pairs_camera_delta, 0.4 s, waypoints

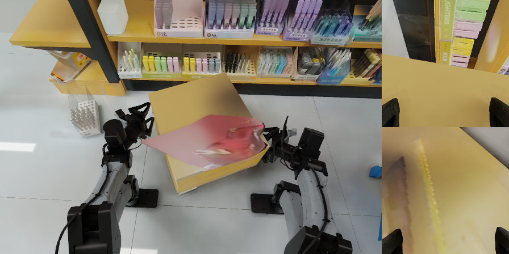R 242 46 801, -71 -34 61, 14 79 60, 79. L -160 -55 827, 45 -68 57, -4 -66 -75, 77. Camera 857, 0 -50 -87

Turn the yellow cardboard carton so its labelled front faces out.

R: position x=-24 y=+21 z=-15 rotation rx=-5.6 ry=-4.2 rz=-0.8 grip=+1 | L: position x=+25 y=-7 z=-17 rotation rx=+4.4 ry=+5.4 rz=+8.1 grip=-1
